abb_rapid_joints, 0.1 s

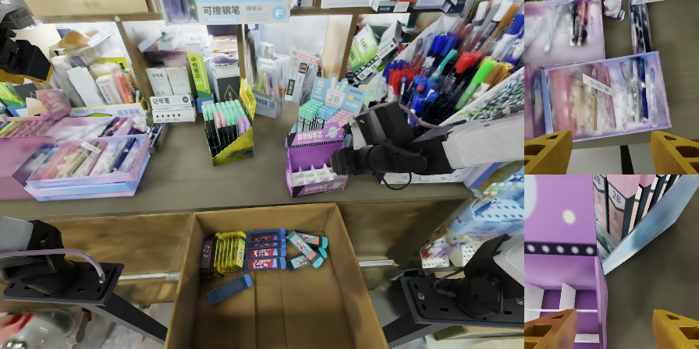R joints 38 80 35 -1 18 17, 307 -221 78, 71 17 -69, 24 -97 1, 47. L joints 13 76 98 -84 6 12, 270 448 308, 48 1 -88, 1 -100 -1, 51. Camera -149 -28 492, 69 5 -72, 5 -100 -2
T_ROB_R: MoveAbsJ [38.5,80.3,35.2,-1.2,18.4,16.7], vmax, fine, tool0;
T_ROB_R: g_MoveTo 47.4;
T_ROB_L: MoveAbsJ [13.5,75.8,97.6,-83.7,6.1,11.9], vmax, fine, tool0;
T_ROB_L: g_MoveTo 51.0;

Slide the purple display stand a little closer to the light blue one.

T_ROB_R: MoveAbsJ [38.5,80.3,35.2,-1.2,18.2,16.5], vmax, fine, tool0;
T_ROB_R: g_MoveTo 4.2;
T_ROB_L: g_MoveTo 52.3;
